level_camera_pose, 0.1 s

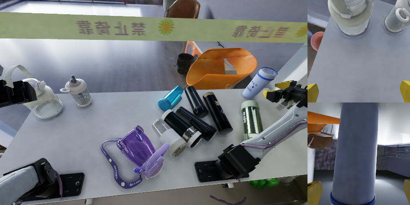R 639 422 484, -39 44 81, -87 11 -48, 94. L -408 306 241, -21 87 44, 90 0 44, 93. Camera 542, 4 76 65, 100 -5 0
R660605371461544581413511452094 L398576310479587544590500544093

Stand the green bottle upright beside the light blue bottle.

R656604363464556575423528442094 L398576310479587544590500543094
